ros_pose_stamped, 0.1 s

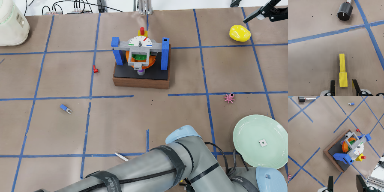R 515 -215 477, 18 44 -88, 61 65 45, 38. L 224 -124 33, 10 49 -87, 98 -20 -1, 29. Camera 177 -28 802, 42 4 -91, -1 -100 -5
right_pose: {position: {x: 0.5152, y: -0.2150, z: 0.4774}, orientation: {x: 0.341, y: 0.908, z: 0.245, w: 0.008}}
right_gripper: {position: 0.0380}
left_pose: {position: {x: 0.2235, y: -0.1239, z: 0.0332}, orientation: {x: -0.748, y: -0.610, z: -0.199, w: 0.166}}
left_gripper: {position: 0.0294}

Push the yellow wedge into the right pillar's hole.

right_pose: {position: {x: 0.5152, y: -0.2151, z: 0.4773}, orientation: {x: 0.341, y: 0.908, z: 0.245, w: 0.008}}
right_gripper: {position: 0.0386}
left_pose: {position: {x: 0.2238, y: -0.1211, z: 0.0284}, orientation: {x: -0.750, y: -0.609, z: -0.199, w: 0.167}}
left_gripper: {position: 0.0292}
